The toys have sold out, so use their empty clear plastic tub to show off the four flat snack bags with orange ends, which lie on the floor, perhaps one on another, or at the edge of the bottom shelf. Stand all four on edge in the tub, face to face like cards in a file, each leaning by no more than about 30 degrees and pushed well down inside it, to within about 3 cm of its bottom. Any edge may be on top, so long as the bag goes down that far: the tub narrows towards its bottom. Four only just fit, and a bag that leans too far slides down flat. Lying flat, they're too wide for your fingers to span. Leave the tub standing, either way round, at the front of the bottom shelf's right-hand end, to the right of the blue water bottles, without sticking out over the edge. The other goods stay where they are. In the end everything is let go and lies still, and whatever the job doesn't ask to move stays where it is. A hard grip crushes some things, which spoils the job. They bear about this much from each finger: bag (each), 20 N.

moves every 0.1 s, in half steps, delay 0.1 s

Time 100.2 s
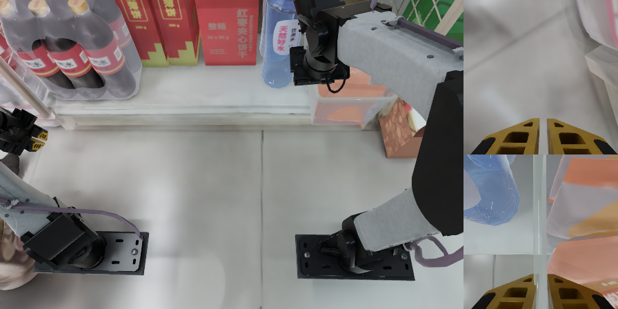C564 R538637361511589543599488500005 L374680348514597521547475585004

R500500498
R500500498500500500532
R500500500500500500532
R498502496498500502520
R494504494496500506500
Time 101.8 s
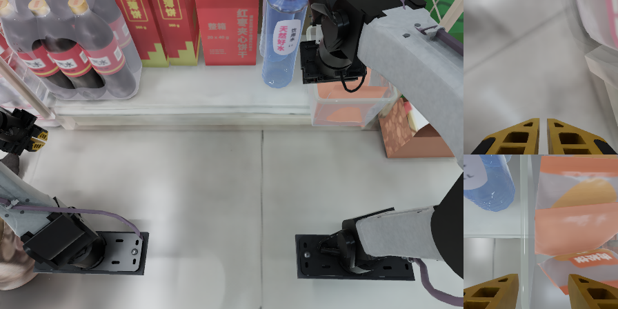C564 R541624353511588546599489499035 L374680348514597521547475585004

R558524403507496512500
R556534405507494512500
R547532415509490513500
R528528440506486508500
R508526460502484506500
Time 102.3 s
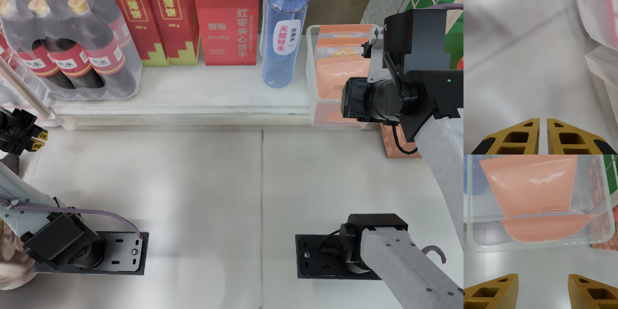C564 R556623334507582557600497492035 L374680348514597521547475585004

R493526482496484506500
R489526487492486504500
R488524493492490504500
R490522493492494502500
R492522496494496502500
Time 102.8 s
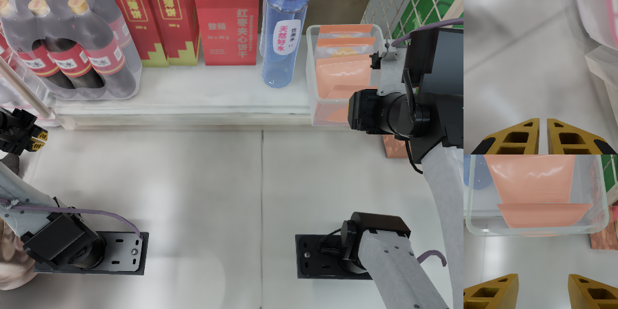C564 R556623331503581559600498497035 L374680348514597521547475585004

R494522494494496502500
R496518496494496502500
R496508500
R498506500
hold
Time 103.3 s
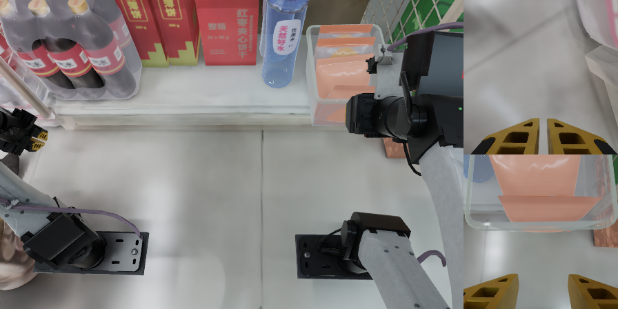C564 R556626330502582557600499499035 L374680348514597521547475585004

hold
hold
R500510506
R499518510
R501542524
R500558536
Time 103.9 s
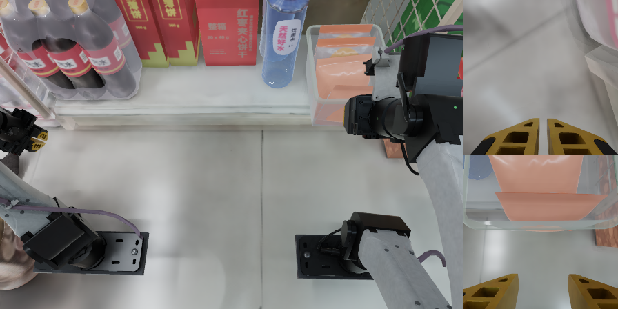C564 R556628332501582557600499499035 L374680348514597521547475585004

R500562536
R500556536
R500536540
R499524542
R501512546
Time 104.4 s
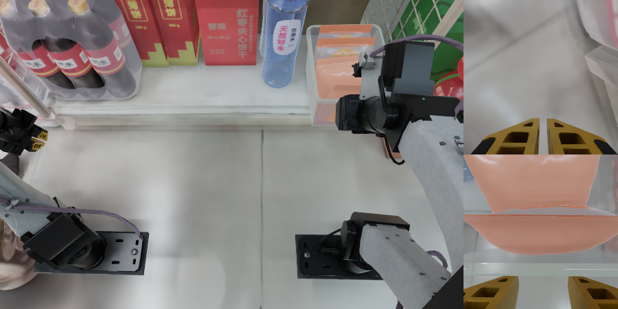C564 R556640340500583555600499500035 L374680348514597521547475585004

R501500552
R502486562506504498500
R503470576512504499500
R505462584514504499500
R505462584514504499500
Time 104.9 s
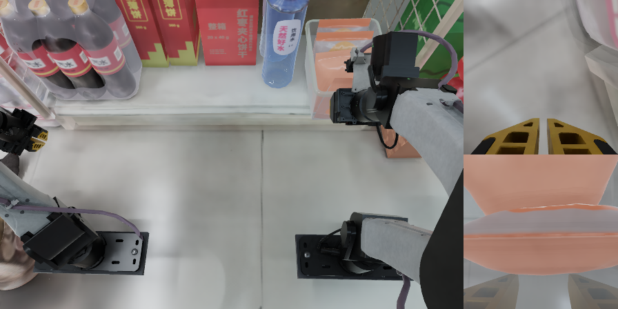C564 R556646347499586550600500501035 L374680348514597521547475585004

R503462582514504499500
R501462578514504499500
R502464568514504499500
R500464562514504497500
R501464552512504497500
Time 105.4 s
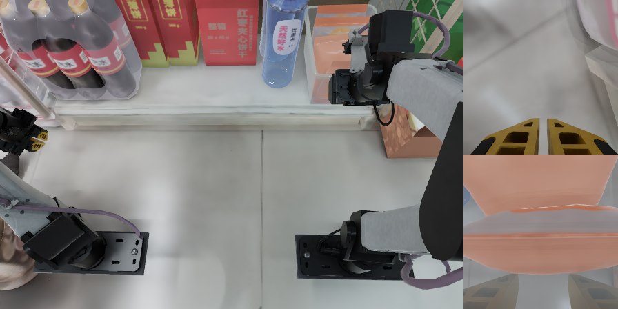C564 R556646357499586551600501501035 L374680348514597521547475585004

R501464544512504497500
R502466538512506499500
R502466532512506499500
R502466532512506497500
R502466532512504497500
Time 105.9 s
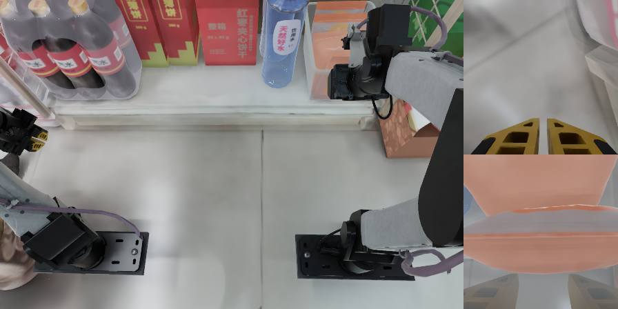C564 R556646360499586551600501501035 L374680348514597521547475585004

R502466530512504497500
R504470526512504499500
R503482516508504498500
R502490506
R502496502
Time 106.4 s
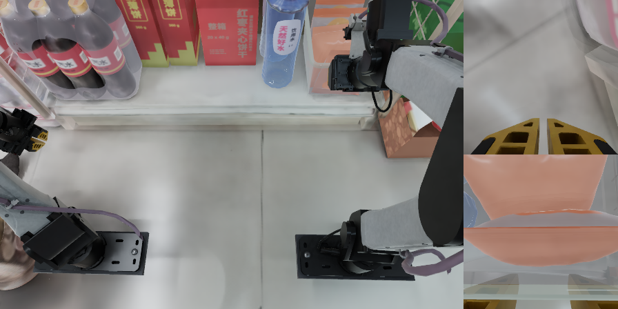C564 R556642363501583555600500499035 L374680348514597521547475585004

R502496502
hold
R500496492
R501496482
R501482458
R498472434
R497460412
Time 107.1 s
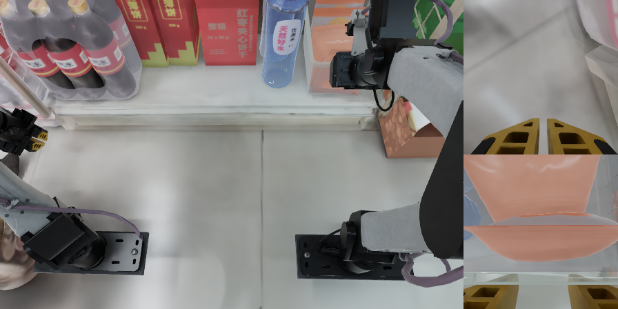C564 R556637362501581558600499498035 L374680348514597521547475585004

R498458402492500502500
R499470420492500502500
R499480446494498502500
R500498470494498502500
R501506482494498502500
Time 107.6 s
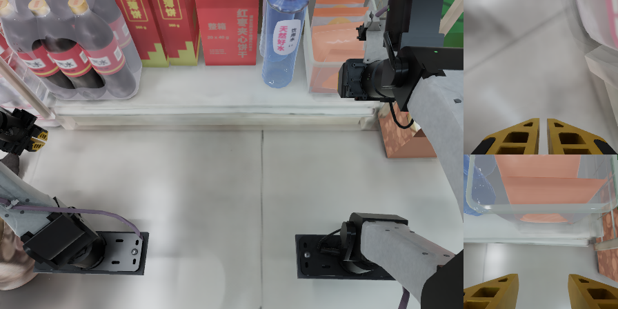C564 R555627348501581558600499498035 L374680348514597521547475585004

R501508488494498502500
R501510488494498502500
R501510488
R501512488494498502500
R501510490
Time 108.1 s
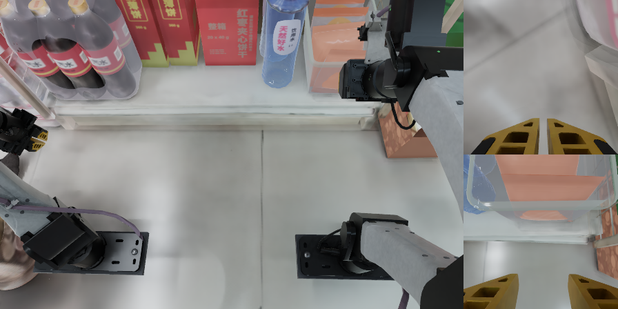C564 R556626348502582557600499498035 L374680348514597521547475585004

R498508492
R498508494
R496506496
R496506496
R498506496
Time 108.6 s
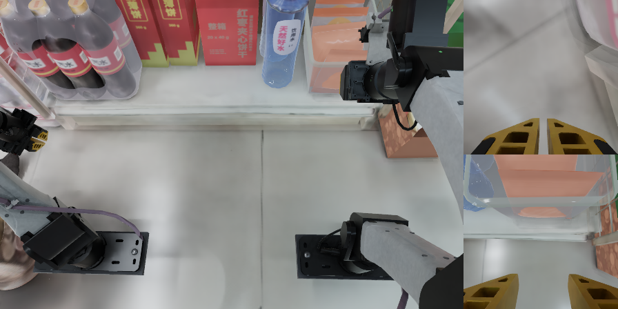C564 R556627347502583556600499498035 L374680348514597521547475585004

R498506496
R498506498
R500506496
R500506496
R500506498
R500504498
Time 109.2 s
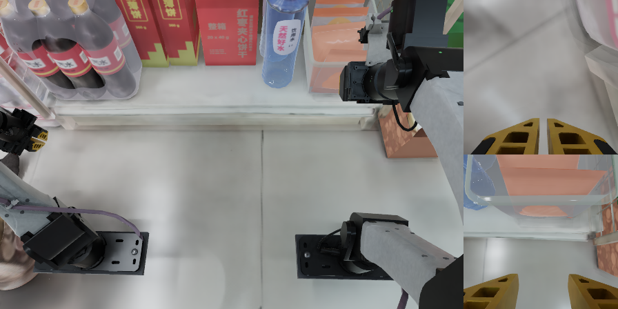C564 R556627347501583556600500499035 L374680348514597521547475585004

hold
hold
hold
hold
hold
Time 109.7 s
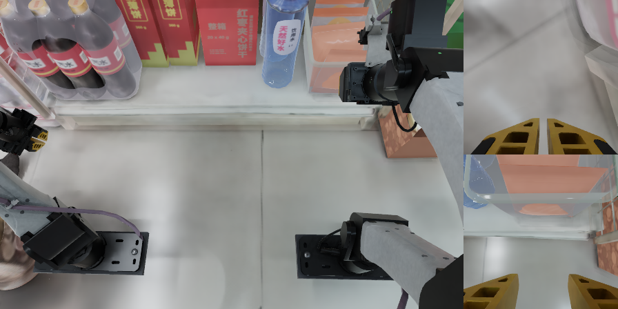C564 R556627346501583556600500499035 L374680348514597521547475585004

hold
hold
hold
hold
hold
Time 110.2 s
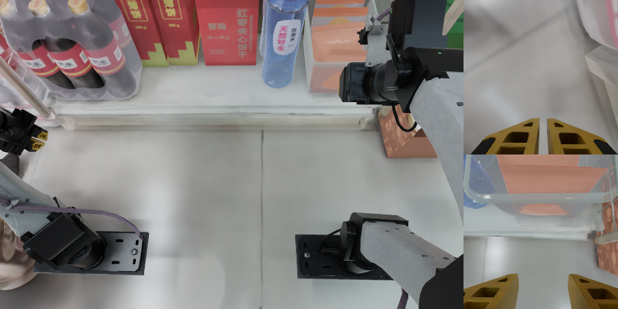C564 R556627346501583556600500499035 L374680348514597521547475585004

hold
hold
hold
hold
hold
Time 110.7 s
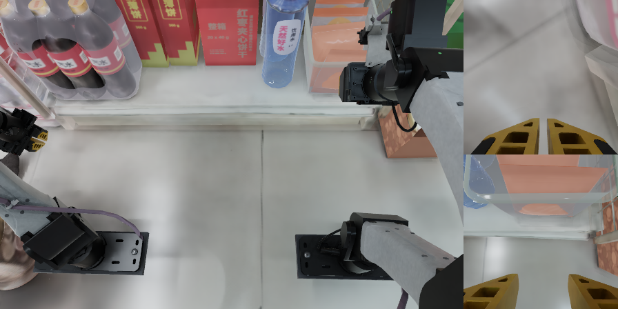C564 R556627346501583556600500499035 L374680348514597521547475585004

done
